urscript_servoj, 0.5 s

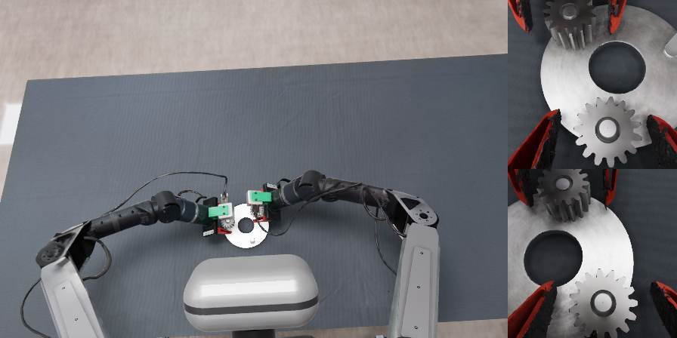R joints 15 151 -85 -7 -42 -30, 433 -27 31, 2 65 -76, 100 -2 0, 62. L joints -13 145 -78 7 43 32, 405 65 27, -1 -64 -77, -100 2 -1, 62. Camera 75 -12 1193, 39 -1 -92, -7 -100 -2
servoj([0.2547, 2.6353, -1.4835, -0.1215, -0.7369, -0.5163]) # right
rq_move(92) # right
servoj([-0.2309, 2.5239, -1.3691, 0.1285, 0.7434, 0.5659]) # left
rq_move(93) # left

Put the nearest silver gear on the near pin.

servoj([0.3472, 2.4912, -1.3587, -0.0145, -0.7764, -0.5510]) # right
servoj([-0.3196, 2.4306, -1.1974, 0.1193, 0.7855, 0.4661]) # left
rq_move(92) # left
